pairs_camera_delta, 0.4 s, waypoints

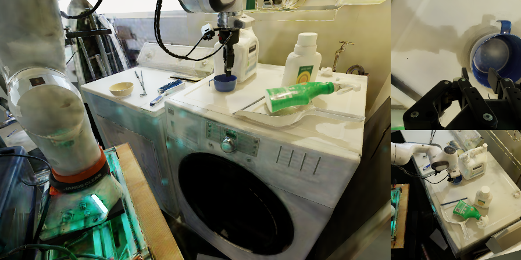R 135 -246 793, 6 78 62, 0 -62 78, 34. Camera 441, -7 -82 -57

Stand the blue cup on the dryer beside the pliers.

position x=+3 y=+46 z=+35 rotation rx=-0.1 ry=-0.2 rz=+0.0 grip=+1
